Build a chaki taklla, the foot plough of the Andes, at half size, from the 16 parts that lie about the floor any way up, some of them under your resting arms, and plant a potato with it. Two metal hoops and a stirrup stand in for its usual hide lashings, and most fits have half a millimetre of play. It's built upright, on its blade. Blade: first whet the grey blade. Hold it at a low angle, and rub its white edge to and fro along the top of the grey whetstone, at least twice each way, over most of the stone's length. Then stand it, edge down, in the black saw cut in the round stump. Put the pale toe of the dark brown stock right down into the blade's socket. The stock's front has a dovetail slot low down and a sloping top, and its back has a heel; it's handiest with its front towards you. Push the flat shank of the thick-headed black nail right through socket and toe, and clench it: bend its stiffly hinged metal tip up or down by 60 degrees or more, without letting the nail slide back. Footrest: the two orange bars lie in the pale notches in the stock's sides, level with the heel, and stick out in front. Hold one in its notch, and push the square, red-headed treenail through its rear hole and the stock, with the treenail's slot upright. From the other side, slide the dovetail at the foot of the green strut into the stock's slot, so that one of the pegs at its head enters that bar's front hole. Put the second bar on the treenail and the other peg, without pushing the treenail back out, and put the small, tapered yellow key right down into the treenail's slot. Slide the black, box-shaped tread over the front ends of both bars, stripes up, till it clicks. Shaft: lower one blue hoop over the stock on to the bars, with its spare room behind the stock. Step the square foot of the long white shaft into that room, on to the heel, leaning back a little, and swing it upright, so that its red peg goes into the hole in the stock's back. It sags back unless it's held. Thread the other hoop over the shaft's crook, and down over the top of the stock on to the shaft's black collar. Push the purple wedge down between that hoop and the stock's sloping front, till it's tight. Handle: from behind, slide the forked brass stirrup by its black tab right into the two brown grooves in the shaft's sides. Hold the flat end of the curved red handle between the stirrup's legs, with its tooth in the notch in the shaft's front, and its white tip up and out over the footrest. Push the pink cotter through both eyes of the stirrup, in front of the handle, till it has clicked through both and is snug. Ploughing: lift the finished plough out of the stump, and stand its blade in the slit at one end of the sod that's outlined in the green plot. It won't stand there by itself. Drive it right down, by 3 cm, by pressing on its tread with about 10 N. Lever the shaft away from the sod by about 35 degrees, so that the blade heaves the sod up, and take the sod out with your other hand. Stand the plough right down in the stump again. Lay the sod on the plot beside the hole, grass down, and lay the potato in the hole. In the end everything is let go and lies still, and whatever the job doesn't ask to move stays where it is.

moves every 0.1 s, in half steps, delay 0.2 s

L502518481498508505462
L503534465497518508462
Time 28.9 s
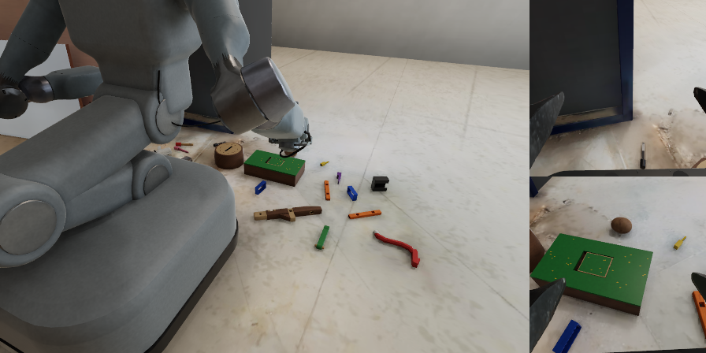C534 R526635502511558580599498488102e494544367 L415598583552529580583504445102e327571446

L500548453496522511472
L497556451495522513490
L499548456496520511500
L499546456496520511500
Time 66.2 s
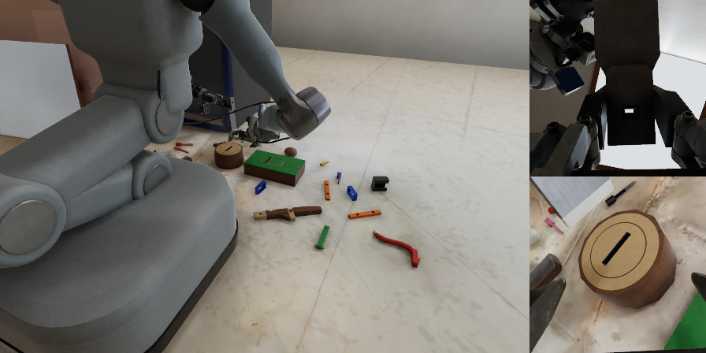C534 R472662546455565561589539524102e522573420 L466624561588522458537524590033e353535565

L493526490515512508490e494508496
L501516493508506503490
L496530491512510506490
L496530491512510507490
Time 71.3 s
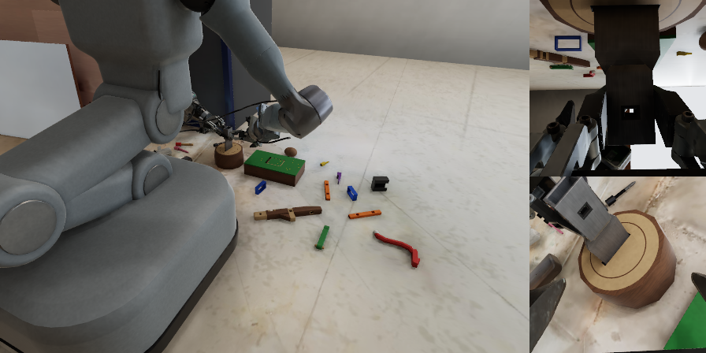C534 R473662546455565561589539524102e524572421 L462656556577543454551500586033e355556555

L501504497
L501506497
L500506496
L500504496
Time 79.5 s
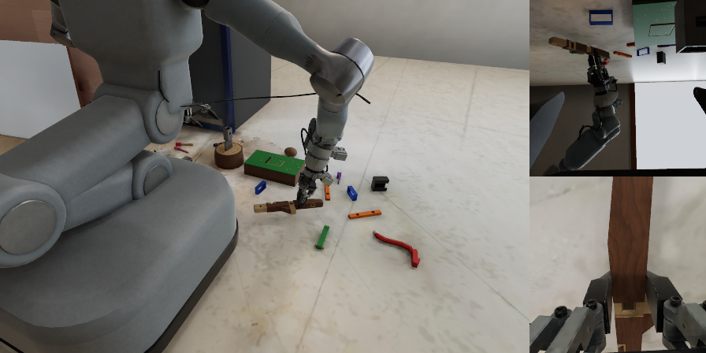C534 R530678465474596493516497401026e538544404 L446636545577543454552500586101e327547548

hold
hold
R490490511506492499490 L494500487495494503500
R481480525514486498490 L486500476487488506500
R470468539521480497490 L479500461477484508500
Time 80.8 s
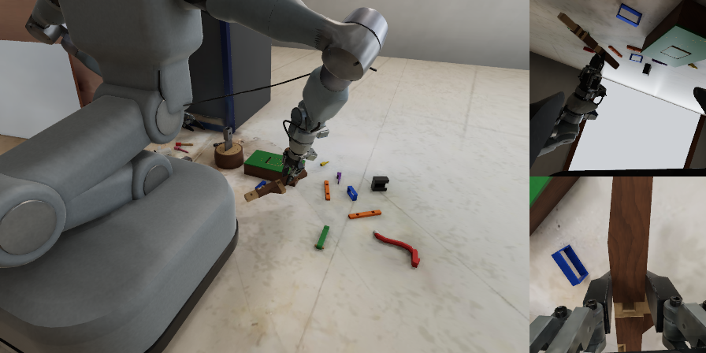C534 R518665482478596519549528418026e542531401 L437636528583541462522538590101e313542539

R460460547527474496490 L477500456473480513500
R460460546527474496490 L484500466472480511500
R460460546525474497490 L485502472472480511500
R457460545526474499490 L489502485475480512500
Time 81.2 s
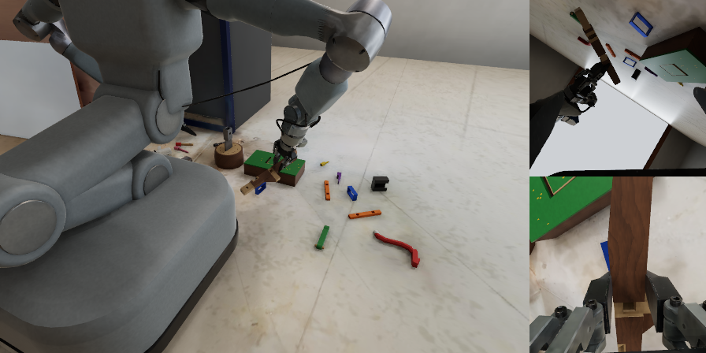C534 R511657492477591533564540435026e543527401 L433635520585541467505556582101e308539535

R460460546525476497490 L492502493473480513500
R461460545525476497490 L498500505473480513500
R458458546527474496490 L500500513475480512500e492500488
R460460547527476496490 L507498528476478511500e493502490
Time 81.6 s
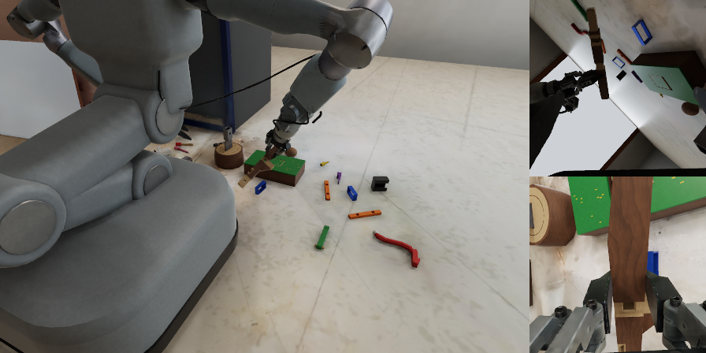C534 R504649502472585545576548456026e544526401 L431635519586543472487572569101e306537533

R459458548528476498490 L510500535475478512500
R459458548528474498490 L514500544475480512500
R460460547525476497490 L518500556475480512500
R463460548525476497490 L522500565476480511500
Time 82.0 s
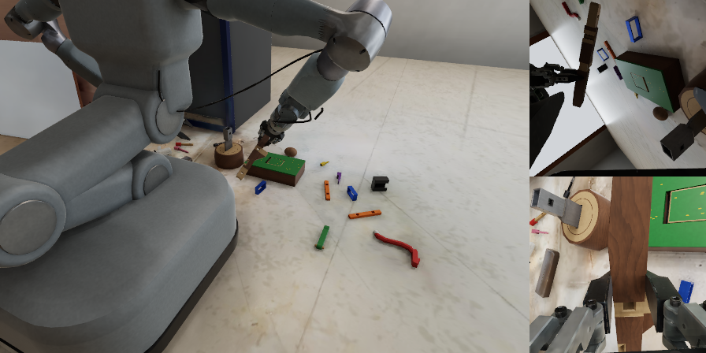C534 R497641512465576555584552482026e544528402 L432635524586546476471582550101e305537532

R461458549527476496490 L521500568476478511500
R463460548527476496490 L521500568476478511500
R462462547527476496490 L522500565476480511500
R466460549527476496490 L523500567476480511500
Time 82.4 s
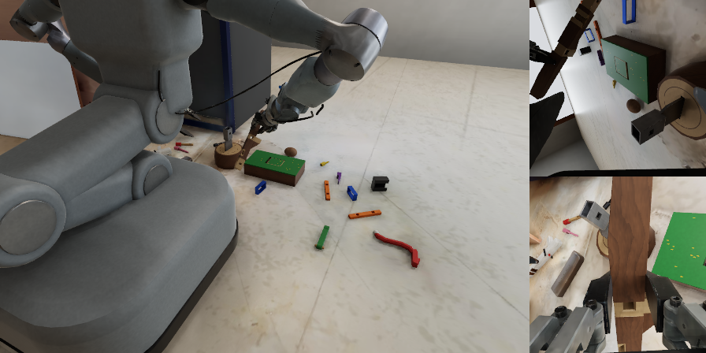C534 R489633522457566561586550507026e543533403 L436635537585549480457586527101e308539534

R463460548527476496490 L521500568476480511500
R466460549527476496490e486550518 L519500564479480512500
R463460548526474499490e485552520 L519500559479482512500
R468458550527476496490 L517498545484488508500
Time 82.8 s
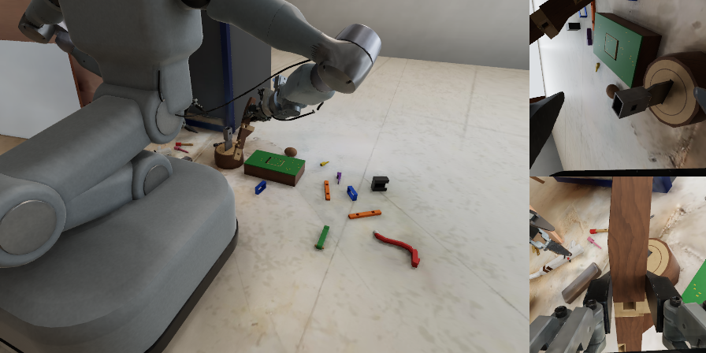C534 R481625531447555564584543533026e541540406 L441635549583553483447585504101e311541536

R469458552527478496490 L511500537489490505500
R463460548525476497490 L503502521495494503500
R466460549527476496490 L502500508
R467460551527476496490
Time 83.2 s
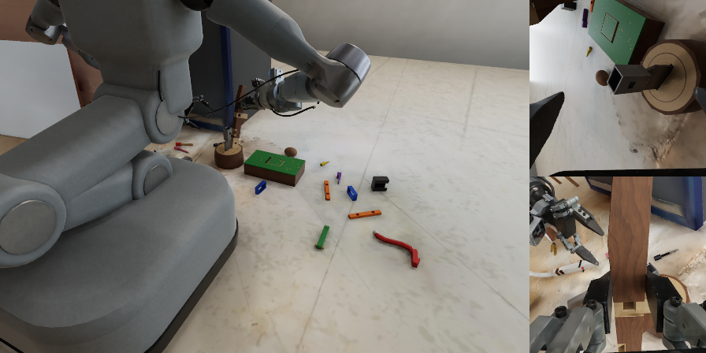C534 R474617541437545563577532555026e539549411 L443635558582555485443582489101e314542539

R466462549527474496490
R465460548527476496490
R470464545522480496490
R479476530514486498490
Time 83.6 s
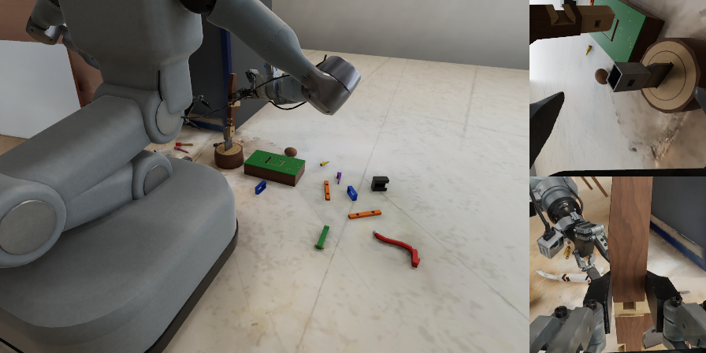C534 R466608551426535558566517573026e537557421 L443635558582555485443581489101e314542539

R483482526514488498490
R482486522514486498490
R482486522513488498490
R489488519509492500490
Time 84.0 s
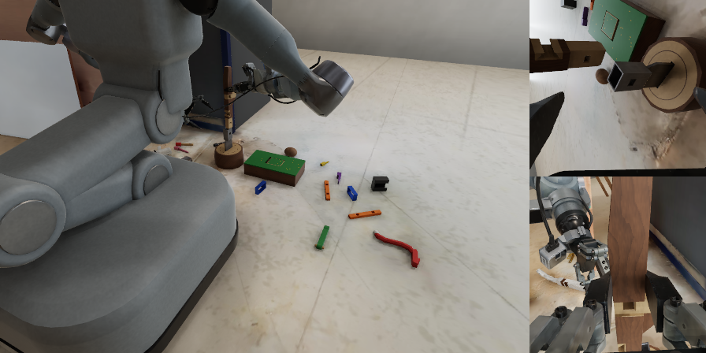C534 R462603557421530553557506582026e536562430 L443635558582555485443582489101e314542539

R492500511504494500490
R495512504 Le504492509
R495516503 Le505490511
R495514503502498499490
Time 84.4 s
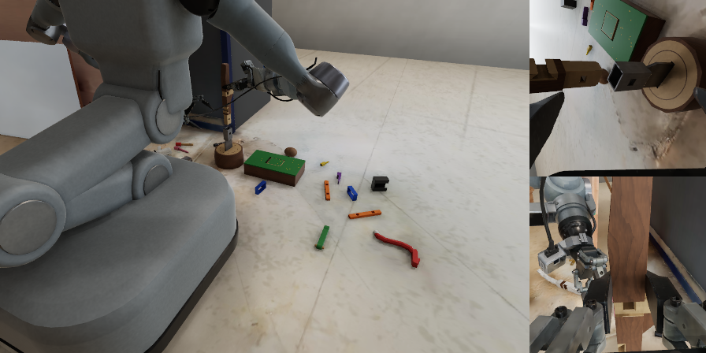C534 R460602560418528551553502585026e535564435 L444635558582555485443582489101e314542539

R495514503 L497504499
R495510503e489514505
R496506502e490512502
R498500501
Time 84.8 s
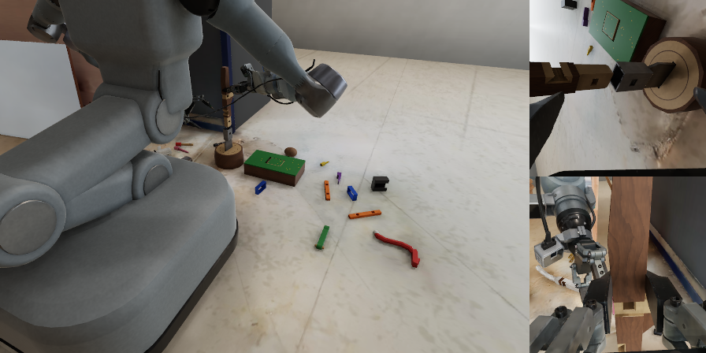C534 R460605561418528550552500585026e534565435 L444635558582555485443582490101e314541540

hold
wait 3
R497504499501498502490
R497510499
R500512500
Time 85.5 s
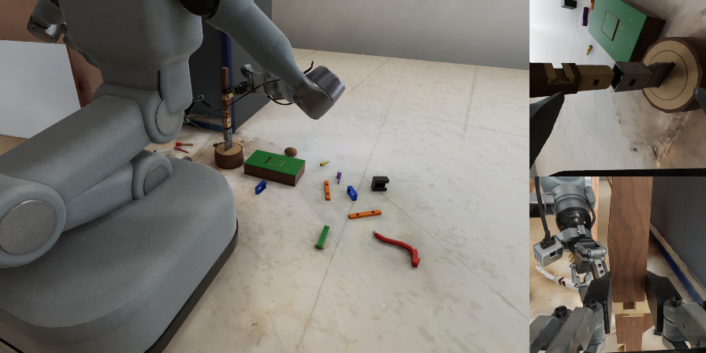C534 R459606561418527550552501585026e533566436 L444635558582555485443582489101e314541540

R499510498
R496508497
R496508497
R497508499
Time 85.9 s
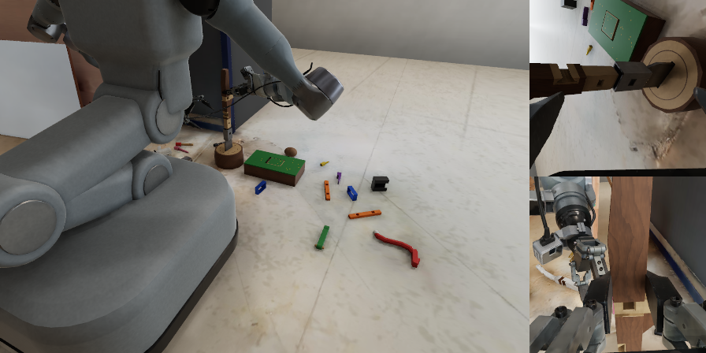C534 R459608561418527550552500585026e532567436 L444635558582555485443582489101e314541540

R497508499
R497510499
R499512498
R499516498
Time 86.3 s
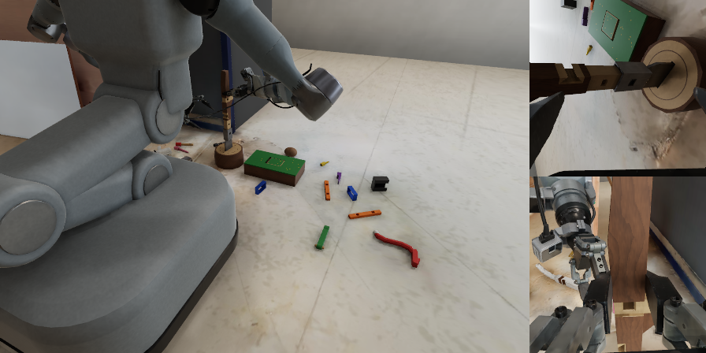C534 R459609561418527550552501585026e532568436 L444635558582555485443582489101e314541540

R497518499
R496512497
R496512497
R497514499
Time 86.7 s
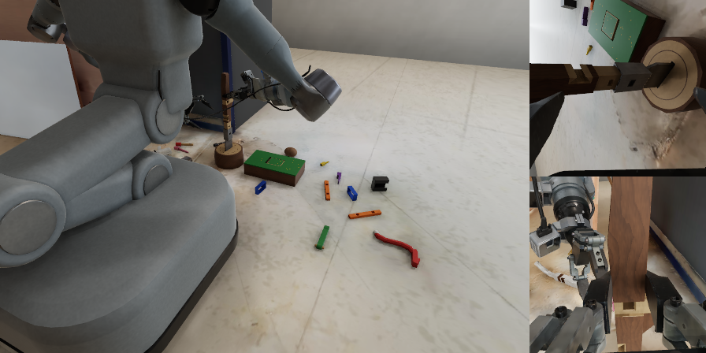C534 R459611561418527550552501586026e531568437 L444635558582555485443582489101e314541540

R497514499
R499512498
R499514498
R497512499
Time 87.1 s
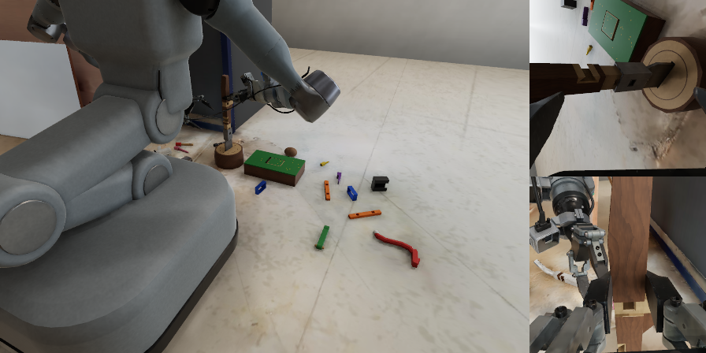C534 R459613561418527550552500586026e531569437 L444635558582555485443582489101e314541540

R496514497
R497514499
R497514499
R497512499
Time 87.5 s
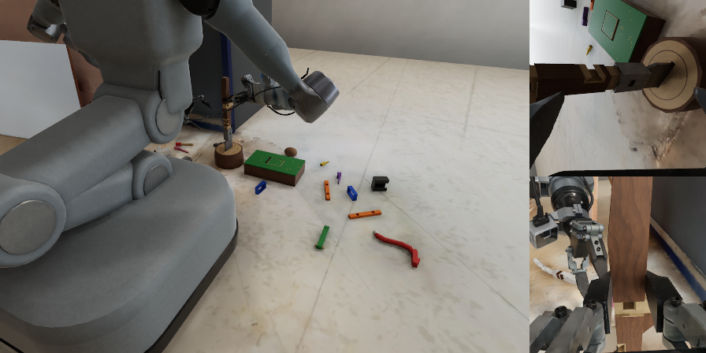C534 R459616561418527550552500586026e530570437 L444635558582555485443582489101e314541540

R499514498
R499510498
R499510498
R497512499
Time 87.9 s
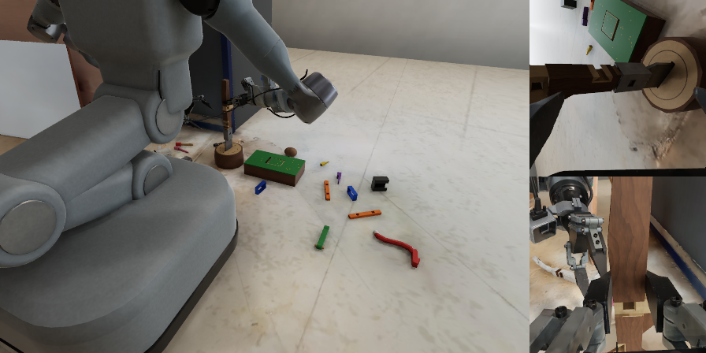C534 R459618561418527550552501586026e529570438 L444635558582555485443582489101e314541540

R496510497
R497506499
R499506498
R499506498
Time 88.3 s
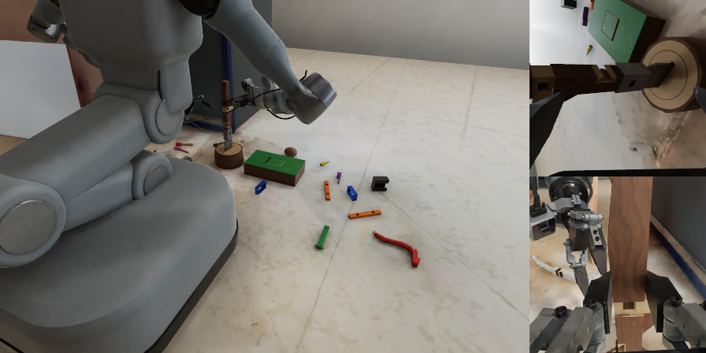C534 R459619561417526550552500586026e529571438 L444635558582555485443582489101e314541540

R499506498
R499506498
R499504498
R499504498
R499504498500500500518
R499504498500500500518
R499504498500500500515
R500500500500500500505
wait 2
